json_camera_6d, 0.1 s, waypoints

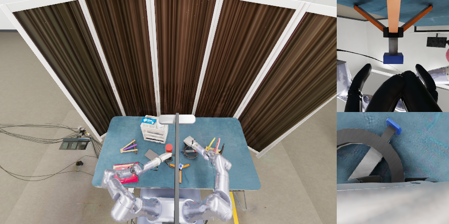R 180 324 1350, -16 72 67, -61 -61 50, 35, tips -14 95 116, -32 120 143, -31 74 86, -43 74 67, -58 71 57. L 56 416 1160, 85 50 -17, 51 -68 53, 70, tips 26 83 132, 44 139 146, 34 77 77, 47 83 63, 62 81 51. Camera 1289, 0 -62 -79
{"right": {"position": [0.180, 0.324, 1.350], "rotation": [-0.772, 0.331, -0.543, -0.614, -0.609, 0.502], "gripper": 0.035, "thumb": [-0.014, 0.095, 0.116], "index": [-0.032, 0.120, 0.143], "middle": [-0.031, 0.074, 0.086], "ring": [-0.043, 0.074, 0.067], "little": [-0.058, 0.071, 0.057]}, "left": {"position": [0.056, 0.416, 1.160], "rotation": [-0.153, 0.537, 0.830, 0.509, -0.677, 0.532], "gripper": 0.070, "thumb": [0.026, 0.083, 0.132], "index": [0.044, 0.139, 0.146], "middle": [0.034, 0.077, 0.077], "ring": [0.047, 0.083, 0.063], "little": [0.062, 0.081, 0.051]}}

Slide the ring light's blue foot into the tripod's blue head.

{"right": {"position": [0.179, 0.324, 1.350], "rotation": [-0.779, 0.385, -0.495, -0.618, -0.603, 0.504], "gripper": 0.041, "thumb": [-0.014, 0.096, 0.115], "index": [-0.032, 0.120, 0.142], "middle": [-0.031, 0.074, 0.086], "ring": [-0.043, 0.074, 0.067], "little": [-0.058, 0.071, 0.057]}, "left": {"position": [0.056, 0.416, 1.160], "rotation": [-0.152, 0.536, 0.830, 0.509, -0.677, 0.531], "gripper": 0.068, "thumb": [0.026, 0.083, 0.132], "index": [0.044, 0.139, 0.146], "middle": [0.034, 0.077, 0.077], "ring": [0.047, 0.083, 0.063], "little": [0.062, 0.081, 0.051]}}
